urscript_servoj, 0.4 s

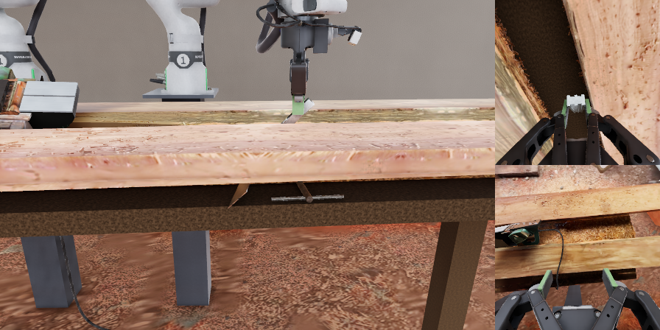R joints -3 -63 -7 -160 -4 125 -5, 347 -359 481, 48 -2 -88, 0 -100 2, 85. L joints 6 37 24 -107 -21 140 -35, 558 609 115, -1 2 -100, 98 -19 -1, 29. Camera 1267 494 217, -95 1 -30, 2 100 0
servoj([-0.0591, -1.1011, -0.1183, -2.7871, -0.0652, 2.1878, -0.0881]) # right
rq_move(1) # right
servoj([0.1054, 0.6532, 0.4217, -1.8667, -0.3638, 2.4483, -0.6140]) # left
rq_move(169) # left

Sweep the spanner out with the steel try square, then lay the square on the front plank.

servoj([0.1298, 0.7526, 0.5007, -1.7396, -0.3887, 2.3984, -0.8026]) # left
rq_move(255) # left
